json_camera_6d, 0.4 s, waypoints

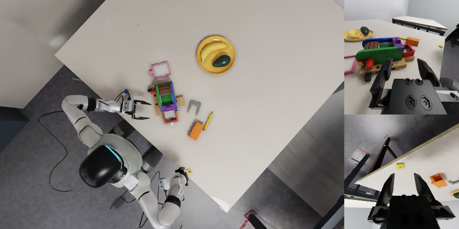R 60 287 1253, 23 -6 97, -29 -96 1, 48. L -114 -16 1244, 98 13 16, -13 99 -5, 60. Camera 1327, 0 -4 -100
{"right": {"position": [0.060, 0.287, 1.253], "rotation": [-0.929, 0.286, 0.236, -0.291, -0.957, 0.013], "gripper": 0.048}, "left": {"position": [-0.114, -0.016, 1.244], "rotation": [0.169, -0.026, -0.985, -0.126, 0.991, -0.048], "gripper": 0.060}}

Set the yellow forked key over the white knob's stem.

{"right": {"position": [0.062, 0.297, 1.264], "rotation": [-0.926, 0.292, 0.237, -0.291, -0.956, 0.040], "gripper": 0.048}, "left": {"position": [-0.114, -0.016, 1.244], "rotation": [0.170, -0.028, -0.985, -0.128, 0.991, -0.050], "gripper": 0.060}}
